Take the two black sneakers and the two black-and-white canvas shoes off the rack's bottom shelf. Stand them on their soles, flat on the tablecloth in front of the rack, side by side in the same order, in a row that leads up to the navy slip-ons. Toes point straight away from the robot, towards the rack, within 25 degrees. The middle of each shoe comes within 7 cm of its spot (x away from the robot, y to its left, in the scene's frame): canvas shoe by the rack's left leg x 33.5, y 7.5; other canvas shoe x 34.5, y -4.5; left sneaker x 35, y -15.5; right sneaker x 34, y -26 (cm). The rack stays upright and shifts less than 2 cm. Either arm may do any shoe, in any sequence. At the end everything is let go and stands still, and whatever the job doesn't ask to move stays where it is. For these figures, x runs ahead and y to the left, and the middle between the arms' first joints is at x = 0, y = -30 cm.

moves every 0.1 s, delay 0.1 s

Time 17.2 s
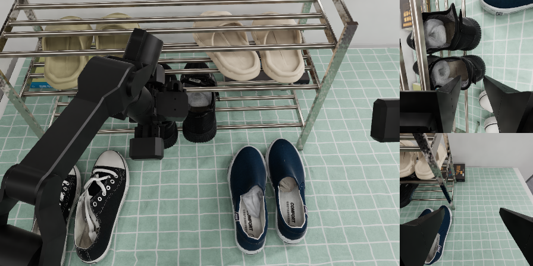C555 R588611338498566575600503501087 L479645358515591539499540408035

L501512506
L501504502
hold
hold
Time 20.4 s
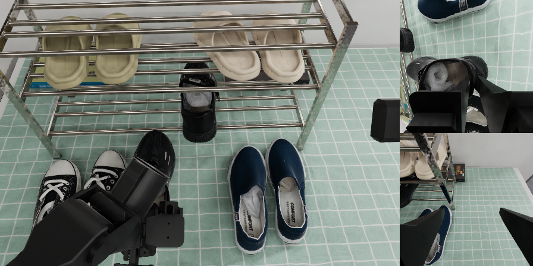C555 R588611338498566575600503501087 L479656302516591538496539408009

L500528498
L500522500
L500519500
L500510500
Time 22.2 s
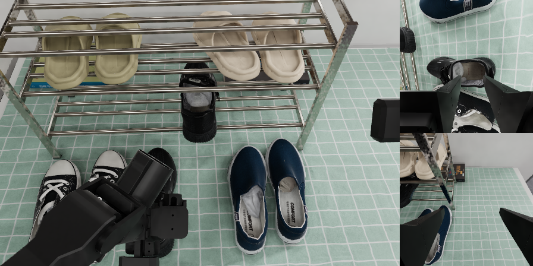C555 R588611338498566575600503501087 L482652307516591539498540408034

L522481552504493498500
L523479556504493498500
L524479555503493498500
L523482555503493498500
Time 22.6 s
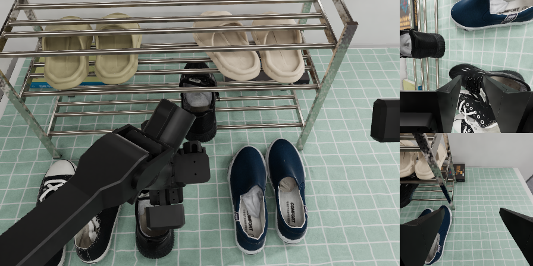C555 R588611338498566575600503501087 L490644329514588545508545411034

L523484556504493498500
L521492555503494498500
L520498553502495498500
L515503540501496499500
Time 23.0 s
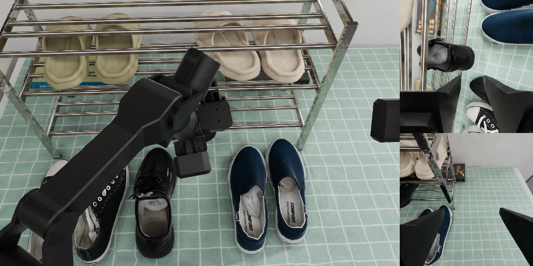C555 R588611338498566575600503501087 L499640352512585551517548414034

L511504528
L505504513
L502502504
hold
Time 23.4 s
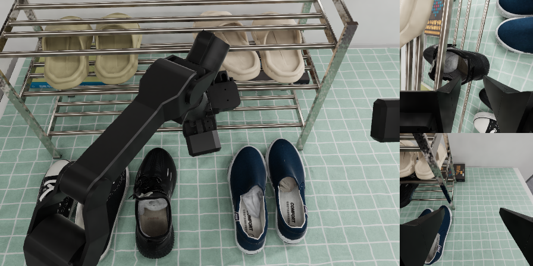C555 R588611338498566575600503501087 L502641362511585552520549415034

hold
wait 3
L500508503
L500515507498500500500
L501520510496500500500
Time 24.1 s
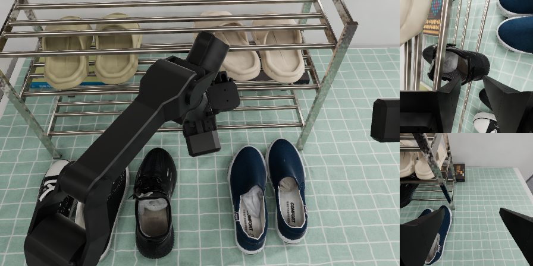C555 R588611338498566575600503501087 L502643362511585551520549415034

L502520511496500499500
L502516509497500499500
L502515507497501500500
L501506504
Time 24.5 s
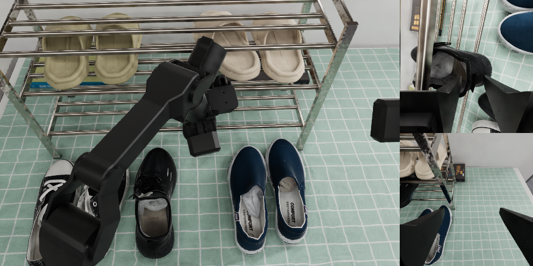C555 R588611338498566575600503501087 L502650366511588547520544413034

hold
hold
hold
L500499500500500500466
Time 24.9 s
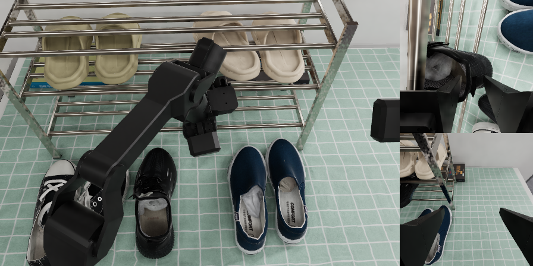C555 R588611338498566575600503501087 L502652367512588545520543412034

L500499500500500500466
L500499500500500500482
L501499501500500500489
L501497501501500500489
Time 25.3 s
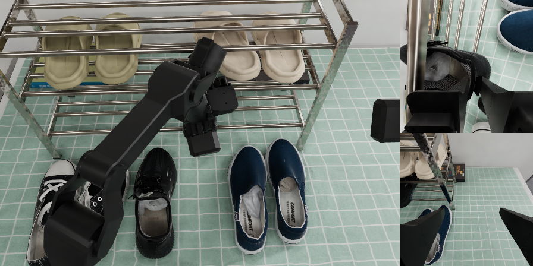C555 R588611338498566575600503501087 L502652366512589545520542412011

L500497500500500500490
L500496500
L500497500
hold
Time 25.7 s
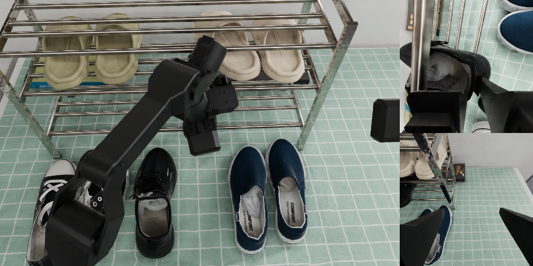C555 R588611338498566575600503501087 L503651366512589545520542411011

hold
hold
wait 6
L500499489496500499490
L500499478493500499490
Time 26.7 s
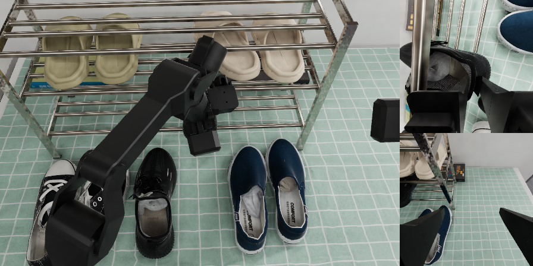C555 R588611338498566575600503501087 L502651366512589544520542411011

L500499469493500500490
L500500465495500500490
L500501460
L499501456
